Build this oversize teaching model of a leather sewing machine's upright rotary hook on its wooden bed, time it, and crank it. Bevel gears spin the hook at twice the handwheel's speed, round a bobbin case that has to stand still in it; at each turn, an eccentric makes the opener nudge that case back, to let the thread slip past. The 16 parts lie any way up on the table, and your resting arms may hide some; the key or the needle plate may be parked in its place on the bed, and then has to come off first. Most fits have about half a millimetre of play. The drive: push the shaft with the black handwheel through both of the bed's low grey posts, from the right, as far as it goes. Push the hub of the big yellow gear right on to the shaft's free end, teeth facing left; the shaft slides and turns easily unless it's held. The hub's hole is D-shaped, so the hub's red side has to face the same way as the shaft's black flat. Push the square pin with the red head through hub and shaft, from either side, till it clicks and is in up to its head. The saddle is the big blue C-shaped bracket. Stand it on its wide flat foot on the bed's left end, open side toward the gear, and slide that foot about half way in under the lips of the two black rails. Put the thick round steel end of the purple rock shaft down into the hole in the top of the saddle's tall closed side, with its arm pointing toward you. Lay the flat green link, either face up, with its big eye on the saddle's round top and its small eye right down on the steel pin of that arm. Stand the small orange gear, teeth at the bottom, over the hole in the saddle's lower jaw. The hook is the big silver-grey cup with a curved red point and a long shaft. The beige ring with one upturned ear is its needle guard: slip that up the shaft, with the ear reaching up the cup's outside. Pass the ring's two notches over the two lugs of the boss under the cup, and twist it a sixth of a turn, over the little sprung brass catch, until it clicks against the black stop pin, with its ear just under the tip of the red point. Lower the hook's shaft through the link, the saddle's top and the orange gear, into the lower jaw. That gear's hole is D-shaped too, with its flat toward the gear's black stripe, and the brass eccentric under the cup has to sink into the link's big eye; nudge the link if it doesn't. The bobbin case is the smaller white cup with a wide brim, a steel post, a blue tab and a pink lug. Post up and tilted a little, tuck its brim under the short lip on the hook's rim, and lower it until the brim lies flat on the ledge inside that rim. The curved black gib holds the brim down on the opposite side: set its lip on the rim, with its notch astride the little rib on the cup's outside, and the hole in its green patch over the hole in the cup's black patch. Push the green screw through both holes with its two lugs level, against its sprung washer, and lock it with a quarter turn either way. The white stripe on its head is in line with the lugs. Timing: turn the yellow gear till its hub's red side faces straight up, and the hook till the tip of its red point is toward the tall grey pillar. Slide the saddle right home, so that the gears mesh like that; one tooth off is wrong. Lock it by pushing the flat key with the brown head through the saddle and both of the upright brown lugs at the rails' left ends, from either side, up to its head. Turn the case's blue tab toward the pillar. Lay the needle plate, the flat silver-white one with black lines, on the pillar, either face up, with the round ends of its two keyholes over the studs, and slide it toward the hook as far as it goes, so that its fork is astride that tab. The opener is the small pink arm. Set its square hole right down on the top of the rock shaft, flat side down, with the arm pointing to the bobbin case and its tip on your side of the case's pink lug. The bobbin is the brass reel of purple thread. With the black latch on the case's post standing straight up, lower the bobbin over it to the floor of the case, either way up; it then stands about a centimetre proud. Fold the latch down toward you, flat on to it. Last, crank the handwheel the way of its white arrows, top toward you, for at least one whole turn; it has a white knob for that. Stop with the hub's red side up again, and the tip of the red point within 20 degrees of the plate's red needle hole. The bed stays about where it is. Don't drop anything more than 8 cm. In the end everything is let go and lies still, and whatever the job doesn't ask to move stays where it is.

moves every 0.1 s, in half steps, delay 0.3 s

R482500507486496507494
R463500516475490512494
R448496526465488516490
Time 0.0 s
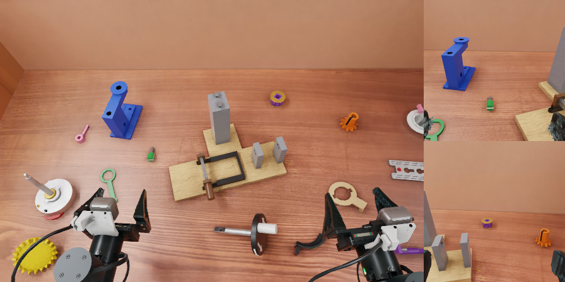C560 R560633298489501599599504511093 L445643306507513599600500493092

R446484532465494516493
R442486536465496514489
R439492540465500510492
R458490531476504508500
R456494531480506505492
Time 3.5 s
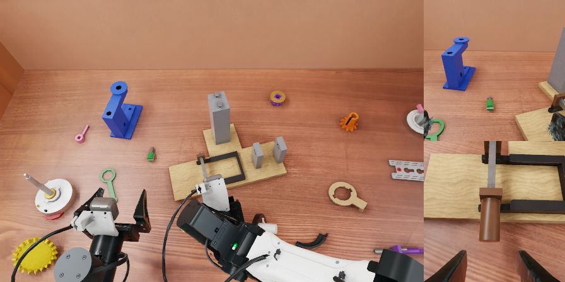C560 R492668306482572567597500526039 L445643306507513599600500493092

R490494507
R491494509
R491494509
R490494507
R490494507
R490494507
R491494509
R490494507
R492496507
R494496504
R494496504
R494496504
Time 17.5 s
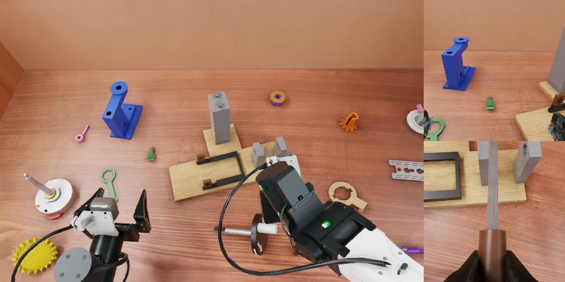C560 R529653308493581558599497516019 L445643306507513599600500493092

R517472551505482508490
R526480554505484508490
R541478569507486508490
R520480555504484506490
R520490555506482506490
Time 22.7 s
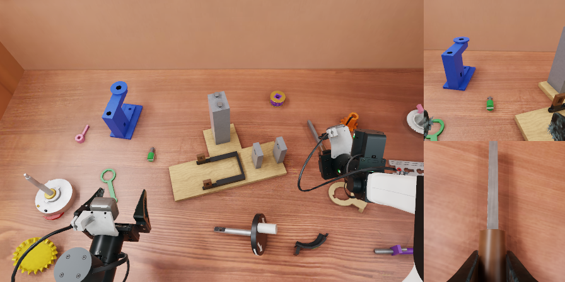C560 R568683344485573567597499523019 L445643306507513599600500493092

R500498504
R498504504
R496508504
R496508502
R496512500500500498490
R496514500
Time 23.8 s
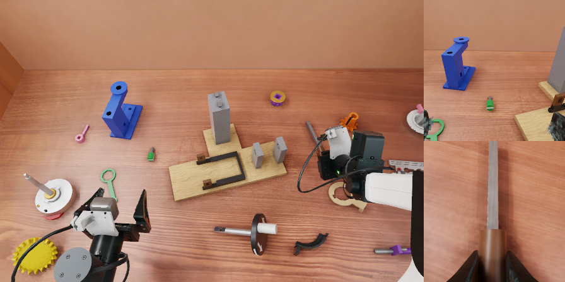C560 R568685344485573567597499523019 L445643306507513599600500493092

R500504498
R498504498
R498504498
R500506498
R500506496
R500506496
R500504498
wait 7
R496502498
R496502498
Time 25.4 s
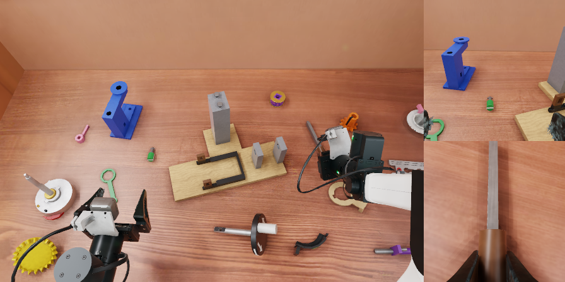C560 R569685344486573567597498523019 L445643306507513599600500493092

R498502498
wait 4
R498506498
R498510498
R498510498
R498510496
R498510494
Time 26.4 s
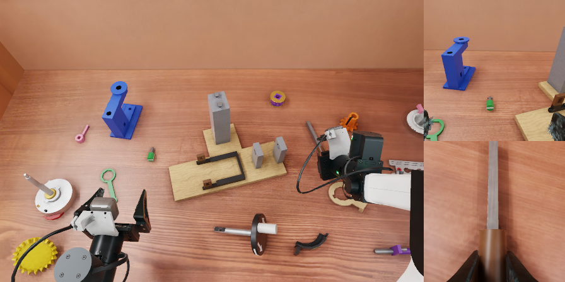C560 R569685345486572568597497523019 L445643306507513599600500493092

R498510494
R498508494
R498508494
R498508494
R500510494
R498508494
R498508494
R498508494
R498508494
R498508494
R498508494
R500508494
R500508494
R500508494
R500508494
R498508494
R500508494
R500508494
R500508494
R498508496
R498508496
R504496504502502500490
R511484511506502498490
R511486509506502498490
R511486509
R511486509
R509486509
R511486509
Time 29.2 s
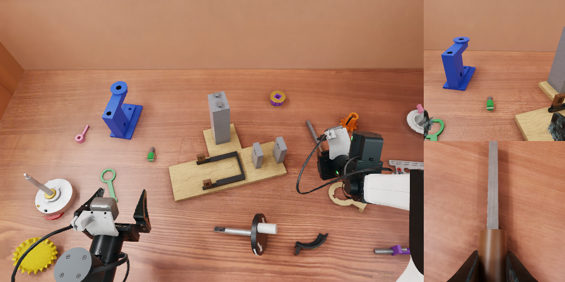C560 R569685345486571569597497523019 L445643306507513599600500493092

R511486509
R511486509
R509486509
R509486509
R509486509
R506490506502502500490
R504496504
R500498500500500500490
R500502498
R500502498498500500520
R500502498498500500520
R500500500500500500516
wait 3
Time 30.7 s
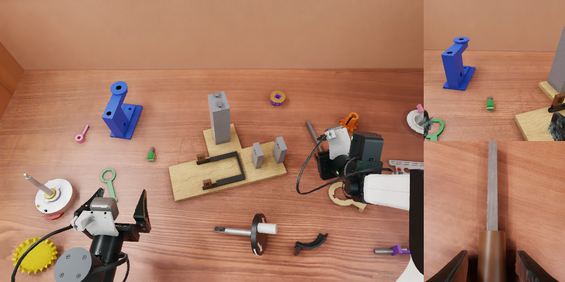C560 R569685345486571569597497522037 L445643306507513599600500493092

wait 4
R503496492
R507488485
R507482482
R507476478
R507470482
R511464483
R500450474498502502500
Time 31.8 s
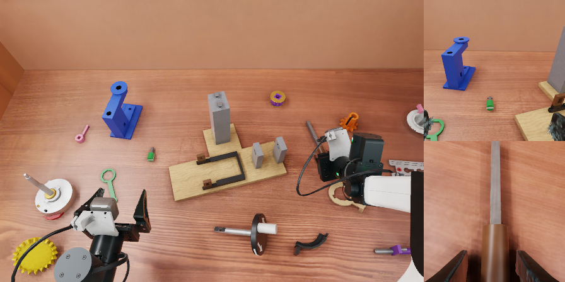C560 R568685343486572568597498523037 L445643306507513599600500493092

R488434467494504504500
R472420466490508507500
R464410474490514507500
R465412486494516506500
R468408494498520504500
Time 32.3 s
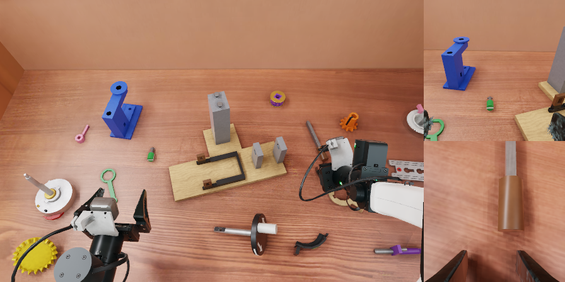C560 R566683331484581556597504523037 L445643306507513599600500493092

R466402498498522500500
R462398499498522500500
R462396501502524496500
R464398498502526494500
R461402493501526492500
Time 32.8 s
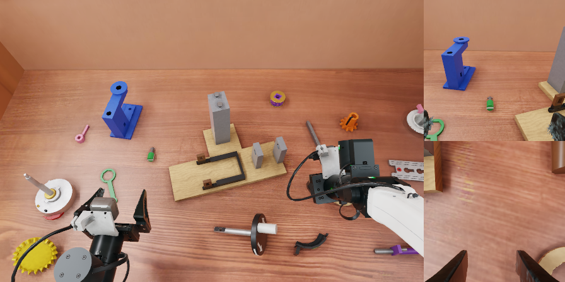C560 R555676317484591537598510516037 L445643306507513599600500493092

R462402495505526490500
R459404493509526489500
R457404491511528487500
R457404489515528487500
R455404489517528485500
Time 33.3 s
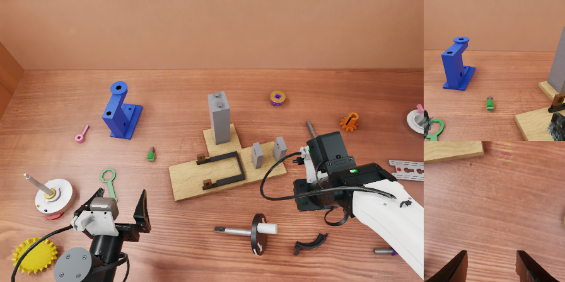C560 R545667306495597523600504508037 L445643306507513599600500493092

R455406489519528485500
R451412487525526486500
R451422483529526486500
R450430477527526484500
R446446478531524484500
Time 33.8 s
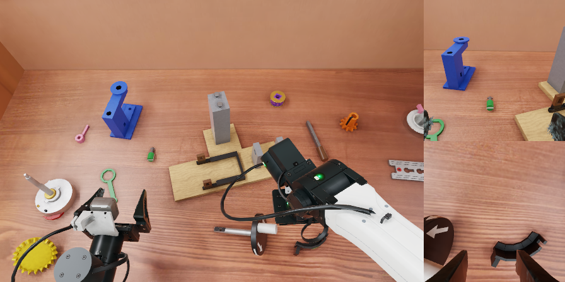C560 R535656295511598518599489502037 L445643306507513599600500493092

R440464478535524486500
R442476474535522486500
R444492478540522491500
R445506482542518495500
R451512483540516497500
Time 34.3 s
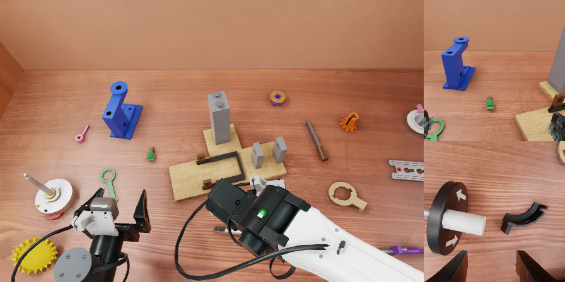C560 R525653283529593524595470498037 L445643306507513599600500493092

R466506494532516502500
R472506500530512504500
R474506502530508506500
R474510498528506504500
R478508499524506504500
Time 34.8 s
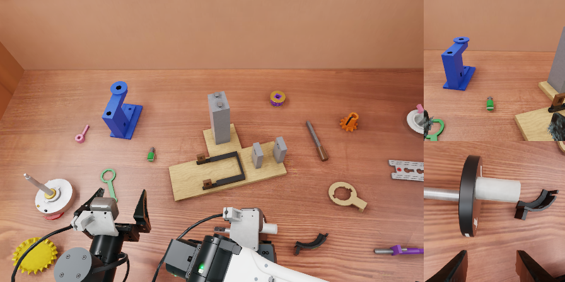C560 R517658276538586535593464489037 L445643306507513599600500493092

R478504503522504507500
R480500505521504509500
R482498507518502507500
R482498507518502507500
R480500505518502507500
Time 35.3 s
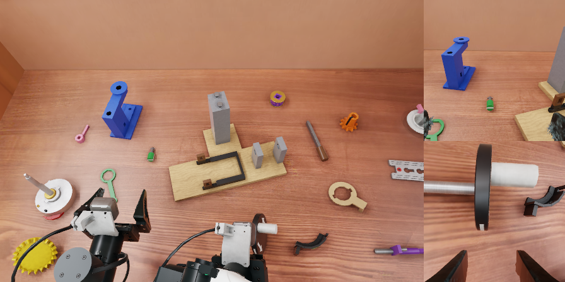C560 R514662272539581543592463486037 L445643306507513599600500493092

R480498505516502507500
R483494509515502507500
R485490513513502509500
R485488513513502509500
R487488513511500509500
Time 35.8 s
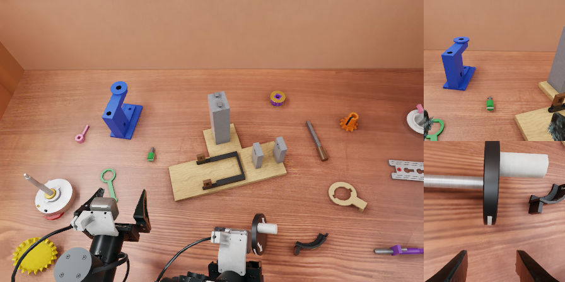C560 R512665271541579546591462485037 L445643306507513599600500493092

R487488513511500509500
R487488513511500507500
R489486513511500507500
R487486513511500507500
R487486513511500509500
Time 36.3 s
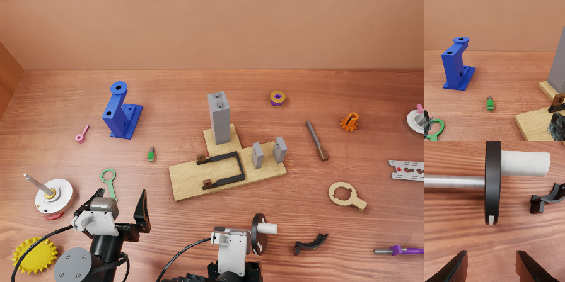C560 R512665271540579546591463484037 L445643306507513599600500493092

R487486513511500509500
R487486513511500507500
R489486513511500507500
R487486513511500507500
R487486513511500509500
R487486513509500509500
R489486513509500507500
R489486513511500507500
R489486513511500507500
R489486513509500507500
R489486511509500507500
R489486511509502507500
R487486513509502509500
R487486513509500509500
R489486511509500507500
R489486511509500507500
R489490509507500508500
R490492505504502506500
R490492505504502506500
R490492505505500508500
R490490507505500508500
R490490507505500508500
R488490507505500508500
R488490507505500508500
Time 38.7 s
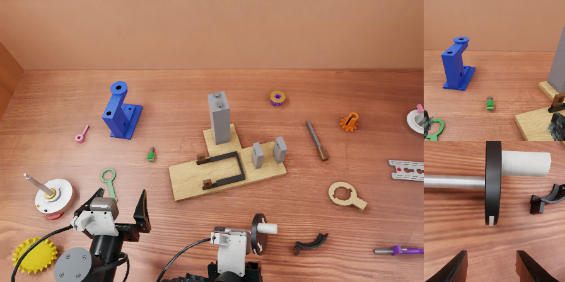C560 R512665271541579546591462484038 L445643306507513599600500493092

R488488507505500508500
R488488507505500508500
R488488507505500508500
R488490507505500508500
R487488509507500510500
R487486511509500509500
R487484513509500509500
R487482513511500509500
R487482513511500509500
R487482513511500509500
R487484513511500509500
R487484513509500509500
R487484509509500509500
R489486509507500508500
R489486509507502508500
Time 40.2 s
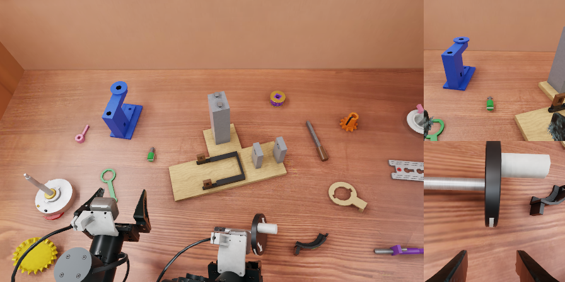C560 R512665271540578548591463484038 L445643306507513599600500493092

R488486507507502508500
R488486507507500510500
R489486509507500508500
R488486507505500508500
R488486507505500508500
R488486507505500508500
